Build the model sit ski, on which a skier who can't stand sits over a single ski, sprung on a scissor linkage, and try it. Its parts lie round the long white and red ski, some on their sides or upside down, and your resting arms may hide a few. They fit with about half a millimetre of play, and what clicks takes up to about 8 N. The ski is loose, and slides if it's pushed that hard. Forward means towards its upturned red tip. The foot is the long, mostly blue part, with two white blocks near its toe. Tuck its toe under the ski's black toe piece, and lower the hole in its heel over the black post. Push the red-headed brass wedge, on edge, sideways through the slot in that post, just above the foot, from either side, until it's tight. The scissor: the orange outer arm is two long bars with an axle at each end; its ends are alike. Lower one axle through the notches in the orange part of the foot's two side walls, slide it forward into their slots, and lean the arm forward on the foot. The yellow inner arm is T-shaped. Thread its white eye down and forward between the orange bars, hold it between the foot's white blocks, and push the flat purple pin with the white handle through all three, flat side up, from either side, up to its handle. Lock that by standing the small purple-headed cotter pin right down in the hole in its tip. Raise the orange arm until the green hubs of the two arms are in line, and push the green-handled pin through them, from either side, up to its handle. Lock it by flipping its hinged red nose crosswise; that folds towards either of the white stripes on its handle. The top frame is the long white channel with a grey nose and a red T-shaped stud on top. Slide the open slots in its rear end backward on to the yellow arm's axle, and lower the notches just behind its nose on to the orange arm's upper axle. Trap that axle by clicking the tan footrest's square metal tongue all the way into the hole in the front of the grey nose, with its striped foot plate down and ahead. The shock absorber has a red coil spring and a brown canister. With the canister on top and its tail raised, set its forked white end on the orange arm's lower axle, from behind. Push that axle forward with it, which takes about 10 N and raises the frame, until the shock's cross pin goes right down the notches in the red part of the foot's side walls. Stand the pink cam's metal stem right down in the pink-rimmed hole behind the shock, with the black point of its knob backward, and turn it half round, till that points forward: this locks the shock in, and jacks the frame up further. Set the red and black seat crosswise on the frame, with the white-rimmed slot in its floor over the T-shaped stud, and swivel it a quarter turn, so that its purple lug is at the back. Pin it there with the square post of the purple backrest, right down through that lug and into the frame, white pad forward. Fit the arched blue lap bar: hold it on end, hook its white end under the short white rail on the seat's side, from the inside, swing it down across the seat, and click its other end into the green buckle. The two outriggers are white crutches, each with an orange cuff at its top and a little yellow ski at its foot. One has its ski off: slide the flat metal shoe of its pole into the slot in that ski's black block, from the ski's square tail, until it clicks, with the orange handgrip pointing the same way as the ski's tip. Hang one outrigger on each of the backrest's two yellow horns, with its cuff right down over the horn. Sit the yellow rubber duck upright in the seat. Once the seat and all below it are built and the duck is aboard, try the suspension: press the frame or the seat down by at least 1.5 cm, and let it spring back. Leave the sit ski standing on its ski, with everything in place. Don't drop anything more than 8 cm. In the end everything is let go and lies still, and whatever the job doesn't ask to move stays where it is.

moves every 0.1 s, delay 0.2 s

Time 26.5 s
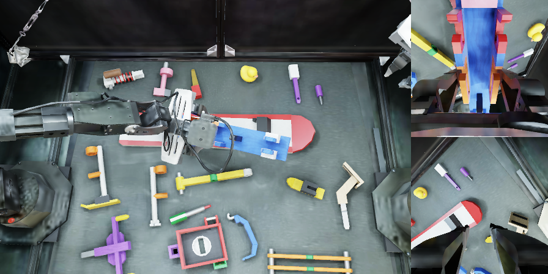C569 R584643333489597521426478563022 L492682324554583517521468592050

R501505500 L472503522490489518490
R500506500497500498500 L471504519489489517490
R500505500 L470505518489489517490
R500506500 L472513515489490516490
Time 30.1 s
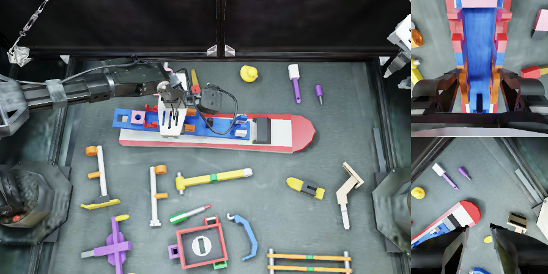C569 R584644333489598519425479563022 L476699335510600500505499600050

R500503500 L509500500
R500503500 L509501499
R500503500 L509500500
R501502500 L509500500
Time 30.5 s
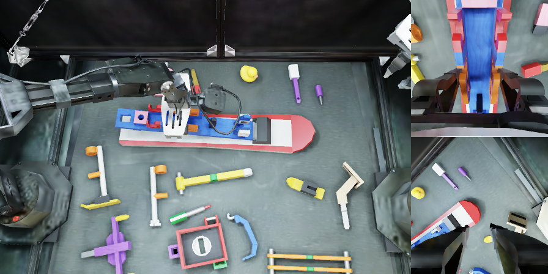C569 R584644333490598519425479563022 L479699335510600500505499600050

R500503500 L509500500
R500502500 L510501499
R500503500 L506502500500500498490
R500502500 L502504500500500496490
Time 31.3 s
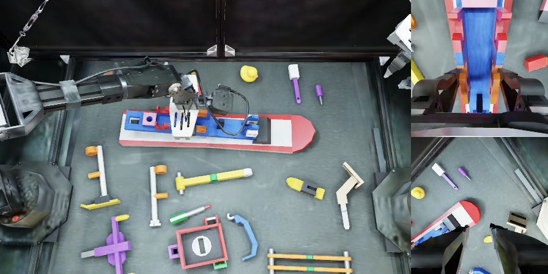C569 R584644333490598519425479563022 L483701335513599500505500600051

R500503500 L499504499500500495490
R500502501 L499504500500500495490
R500503500 L499506500500500495490
R501503500 L499507499500500496490
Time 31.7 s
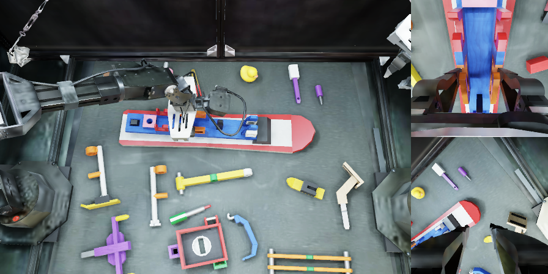C569 R584644333490598519425480563022 L482703335517599500505499600051

R500502500 L499509499499500496490
R500502500 L499512499499500497490
R500502500 L499514499499500497490
R500503500 L498515500500500497490
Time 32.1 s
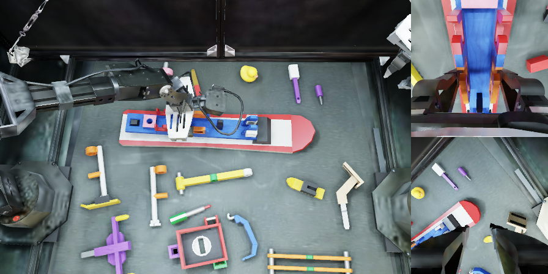C569 R584644333490598519425480563022 L483703335522598500505499600051

L498515499
L497514499
R500503500 L496514498
L496513498
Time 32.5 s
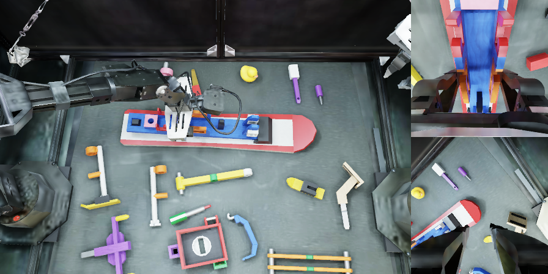C569 R584644333490598519425480563022 L483703335526597500505498600051

L496514498
L496513498
L495513499
L496513498
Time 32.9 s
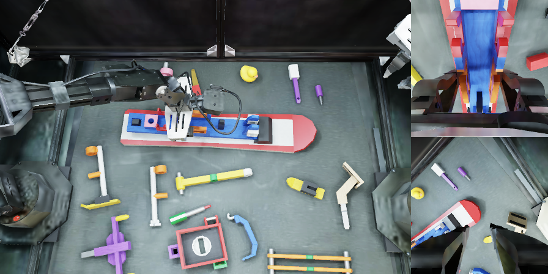C569 R584645333490598519425480564022 L483703335526597500505498600050

L496513498
L495513499
L496513498
L496513498
L496513498
L498506499
L500498500500500500490
L500501499
L500504500500500498490
L499506499
L499508499500501497490
L499510500500500497490
L498512499500501497490
L498513500
L497515499499501498490
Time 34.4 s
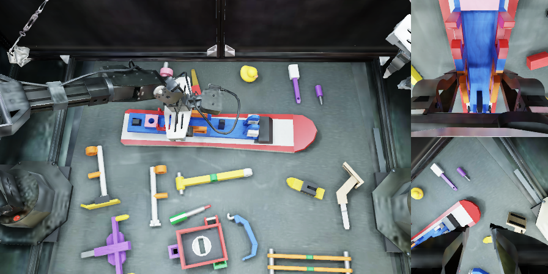C569 R584645333490598519425480564022 L484703335530595500505498600051

L496514499
L495514498
L495513498
L495513498
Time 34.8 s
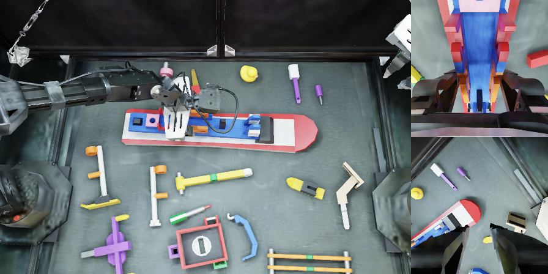C569 R584645333490598519425480564022 L484703335533594500505498600050

L495510498
L495509498
L495509498
L495509498
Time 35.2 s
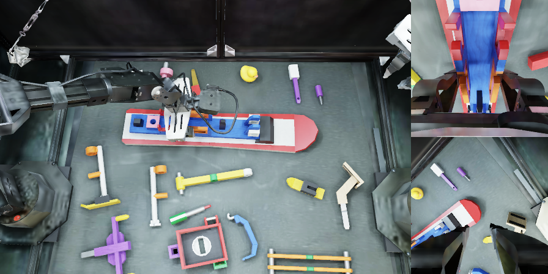C569 R584645333490598519425480564022 L484705335533594500505498600050

L495507499
L495507498
L495505498
L495505498
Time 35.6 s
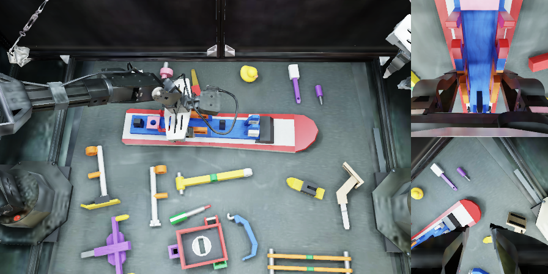C569 R584645333490598519425480564022 L484706335533595500505498600050

L495505498
L496505498
L495505498
L496504498
L495504498
L496503498
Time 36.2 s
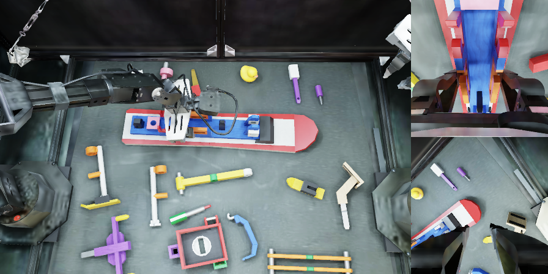C569 R584645333490598519425480564022 L484706335533595500505498600050

L496503498
L496503498
L496503498
L495503499
L496503499
L497502499
L498502499
L498502499
L497502498
L497502498
L497502498
L498502499
L498502499
L498502498
L498502499
L499501499
L500500500500500500490
L500500500500500500514
L499501500500500500511
L499501500500500500509
hold
L502499501
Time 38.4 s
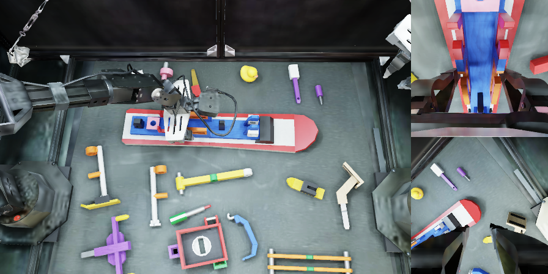C569 R584645333490598519425480564022 L484706335532595499506499600060

hold
hold
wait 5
R491500509502497499512 L500498500
R483501518503494497512 L499497500
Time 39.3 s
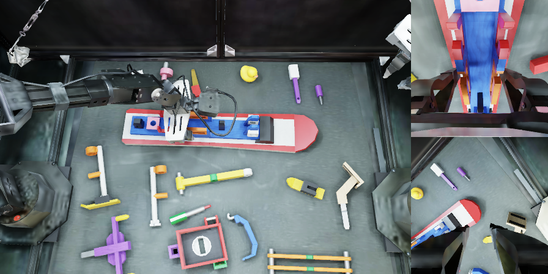C569 R584645333490598519425480564022 L484706335532595500506498600060

R473501526505490496506 L497487500
R469500529506489496500 L495478500
R469500528506489496500 L493472501
R467501527506489496500 L494464503
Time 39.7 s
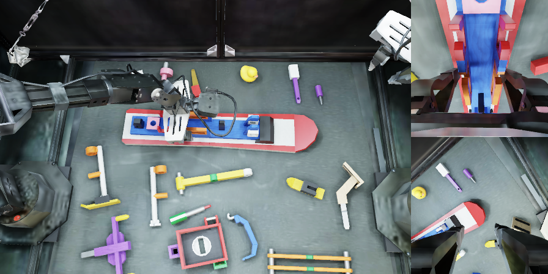C569 R577646340493598521419482556034 L483705334531595499506499600060

R466502526506489496500 L496457504
R464502525507489496500 L497452506
R473500518505491497500 L500460505
R472500517506491498500 L501460506
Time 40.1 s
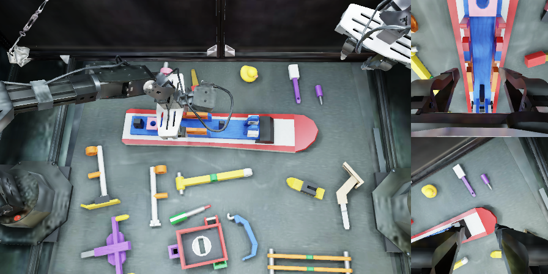C569 R566649348496597525412485544034 L480694334530595498507500600060

R468502518506490498500 L502456506
R463505519507489497500 L503449507501499498500
R472501513506492498500 L503460507
R471502512505492498500 L496461508501498498500
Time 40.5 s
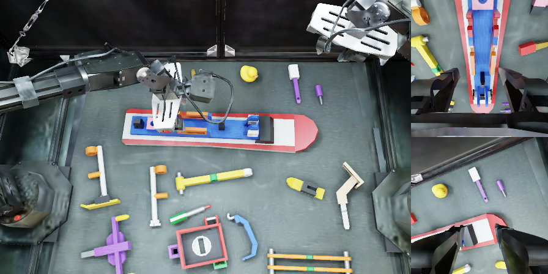C569 R556652354497596529407487533034 L481683334530595498507500600060

R467504513505491498500 L489458509502497498500
R462507514506489498500 L486452511502496498500
R470502510506491499500 L489462510502496498500
R471502510506492499500 L483466511503495499500
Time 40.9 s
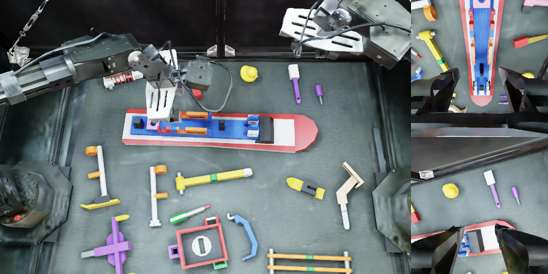C569 R545656357497595532403489523034 L478672335530595498506500600060

R467504510506491499500 L476467512503494500500
R461507510506490499500 L470463514503493500500
R471503507505493500500 L477471512503494499500
R471503507505493500500 L475474511503494499500
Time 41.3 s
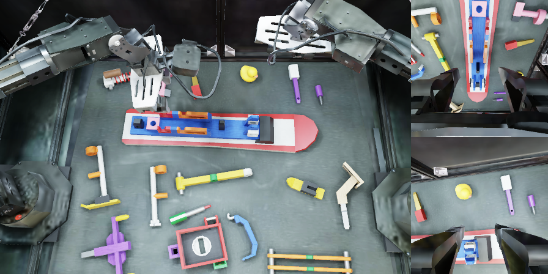C569 R534660360497593536401492512034 L471663337528596501501499600060

R468505508505492500500 L471475510503493500500
R462507508506491500500 L463475511502492501500
R471503506505493500500 L471482509502493501500
R471504506505493500500 L469486507502493502500
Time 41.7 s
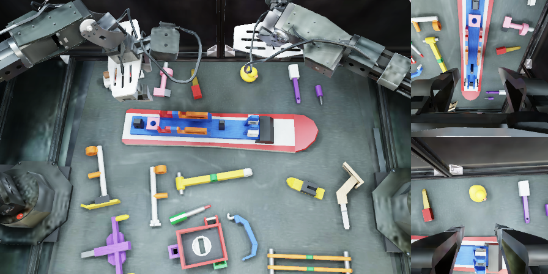C569 R524666362496592539400494503034 L462655340528596505494496600060

R469507508505493500500 L465488504502492502500
R463510508505492500500 L458487505502490502500
R472503506504494501500 L468491505501492502500
R473504506504495502500 L467492503501492502500
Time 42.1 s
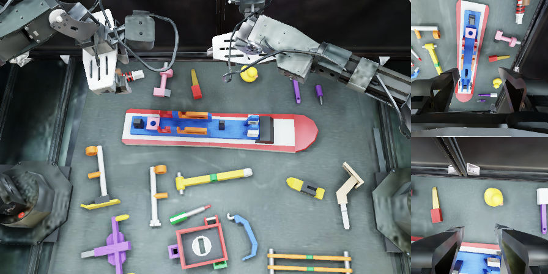C569 R514672364495591541400497495034 L451651341525596509486494599060

R471508508504496502500 L463492501501492503500
R466512509505494501500 L457490500501490503500
R474505507504495501500 L467493501501492503500
R476506506504496502500 L467496498500491503500
